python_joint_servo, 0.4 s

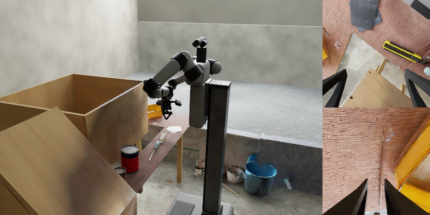R joints -5 79 -28 -121 -12 34 -57, 354 -345 78, 1 2 -100, 98 -21 0, 25. L joints -51 46 -98 -136 -47 33 -52, 236 -40 175, 15 -31 -94, -51 79 -34, 89. Camera -453 1739 919, 35 -87 -34, -93 -38 0
right.servo_j([-0.095, 1.370, -0.481, -2.109, -0.211, 0.599, -1.003])
right.gripper.move(0.025)
left.servo_j([-0.896, 0.797, -1.704, -2.371, -0.815, 0.568, -0.899])
left.gripper.move(0.089)

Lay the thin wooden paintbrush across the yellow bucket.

right.servo_j([-0.025, 1.341, -0.375, -1.772, -0.242, 0.261, -0.994])
right.gripper.move(0.026)
left.gripper.move(0.090)
